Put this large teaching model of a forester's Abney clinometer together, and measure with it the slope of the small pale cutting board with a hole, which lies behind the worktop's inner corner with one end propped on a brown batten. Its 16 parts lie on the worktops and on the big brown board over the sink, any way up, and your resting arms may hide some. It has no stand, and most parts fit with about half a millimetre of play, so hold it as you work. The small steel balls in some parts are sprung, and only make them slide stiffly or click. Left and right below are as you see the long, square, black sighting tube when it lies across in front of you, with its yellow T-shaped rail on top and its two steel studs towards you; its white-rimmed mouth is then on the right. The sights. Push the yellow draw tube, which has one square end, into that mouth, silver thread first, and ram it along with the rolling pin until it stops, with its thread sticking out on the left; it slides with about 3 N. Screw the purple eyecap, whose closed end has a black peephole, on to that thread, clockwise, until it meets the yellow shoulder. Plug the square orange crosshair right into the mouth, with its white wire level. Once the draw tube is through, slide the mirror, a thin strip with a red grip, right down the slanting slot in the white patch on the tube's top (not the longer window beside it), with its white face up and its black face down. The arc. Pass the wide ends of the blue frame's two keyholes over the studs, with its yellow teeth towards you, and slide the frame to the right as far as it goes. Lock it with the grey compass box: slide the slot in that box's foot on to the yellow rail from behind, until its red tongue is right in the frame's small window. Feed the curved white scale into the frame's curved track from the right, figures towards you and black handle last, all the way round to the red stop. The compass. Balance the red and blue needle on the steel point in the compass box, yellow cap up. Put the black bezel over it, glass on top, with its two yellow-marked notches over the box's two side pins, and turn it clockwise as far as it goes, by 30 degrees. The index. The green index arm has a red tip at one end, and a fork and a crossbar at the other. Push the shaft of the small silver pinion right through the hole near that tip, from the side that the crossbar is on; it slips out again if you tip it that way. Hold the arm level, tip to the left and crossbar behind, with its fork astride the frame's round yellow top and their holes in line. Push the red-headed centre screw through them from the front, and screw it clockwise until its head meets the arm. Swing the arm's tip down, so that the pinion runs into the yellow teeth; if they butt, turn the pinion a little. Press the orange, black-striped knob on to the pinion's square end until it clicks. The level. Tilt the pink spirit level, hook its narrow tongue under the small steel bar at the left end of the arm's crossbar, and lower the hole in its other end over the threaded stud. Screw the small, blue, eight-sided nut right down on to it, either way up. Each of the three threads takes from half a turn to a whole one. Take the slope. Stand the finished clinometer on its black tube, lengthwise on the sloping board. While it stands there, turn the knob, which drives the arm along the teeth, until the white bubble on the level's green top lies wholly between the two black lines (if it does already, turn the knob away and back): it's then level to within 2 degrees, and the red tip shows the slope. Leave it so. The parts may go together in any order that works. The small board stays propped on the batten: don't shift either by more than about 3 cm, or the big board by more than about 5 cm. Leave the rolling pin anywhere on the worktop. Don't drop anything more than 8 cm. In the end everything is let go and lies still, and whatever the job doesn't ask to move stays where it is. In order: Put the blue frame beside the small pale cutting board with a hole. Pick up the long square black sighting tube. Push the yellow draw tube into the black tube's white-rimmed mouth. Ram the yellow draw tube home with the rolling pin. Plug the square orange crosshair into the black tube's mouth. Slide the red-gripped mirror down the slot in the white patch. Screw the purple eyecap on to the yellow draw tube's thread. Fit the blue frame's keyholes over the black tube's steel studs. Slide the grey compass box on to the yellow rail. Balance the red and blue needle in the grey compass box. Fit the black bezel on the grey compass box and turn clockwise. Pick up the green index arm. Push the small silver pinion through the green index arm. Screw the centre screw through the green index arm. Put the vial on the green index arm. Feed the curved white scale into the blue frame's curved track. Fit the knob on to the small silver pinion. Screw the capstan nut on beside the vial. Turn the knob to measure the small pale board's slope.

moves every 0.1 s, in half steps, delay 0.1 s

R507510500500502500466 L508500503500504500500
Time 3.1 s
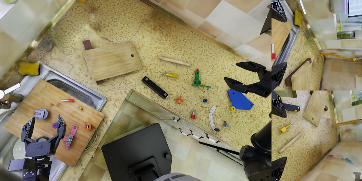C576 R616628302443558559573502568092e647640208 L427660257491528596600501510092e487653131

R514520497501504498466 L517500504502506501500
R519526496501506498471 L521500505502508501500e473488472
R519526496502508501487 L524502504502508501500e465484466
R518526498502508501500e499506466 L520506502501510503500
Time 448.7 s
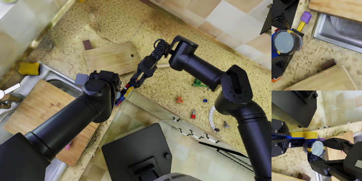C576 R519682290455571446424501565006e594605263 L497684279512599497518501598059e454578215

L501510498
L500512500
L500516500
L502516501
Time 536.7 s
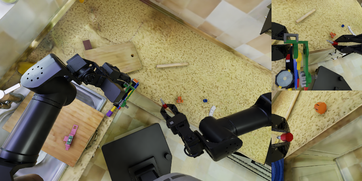C576 R562676266491580559416526452022e647603250 L513654289562578504447546429006e447592209

R468490504503488495490 L498506499
R472490505503488495490 L498506499
R477492506502490497490 L498506499
R478492504502490497490 L497506498
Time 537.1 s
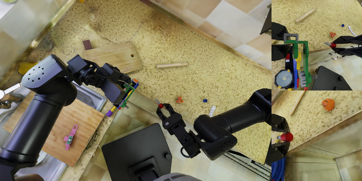C576 R556675266489580559421529446022e641603254 L513655289562578504447546429006e447592209

R473492501503490495490 L496506495
R470490501505490496490 L497508493
R469490503503488495490e464484524 L497508493499500502495
R472490502503488495490e464478524 L496508495
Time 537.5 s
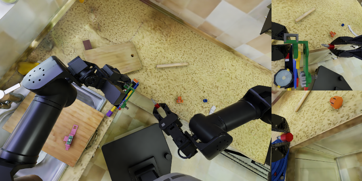C576 R551674266487579560427533440022e636603257 L513656288562578504446546429006e447593208

R476490503505490496490 L496506495
R480494501503490495490 L496508495498502499495
R478494500503490495490 L496508495
R477492501503492495490 L498508496
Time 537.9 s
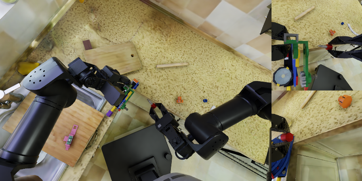C576 R545672266484578560433537435022e629600261 L513658286562578502446545429006e446593208

R481492499503494495490e469480517 L501506496
R482492502502494497490e470476516 L499506494
R484492501502492497490 L496506495
R487494501502494497490 L495506497
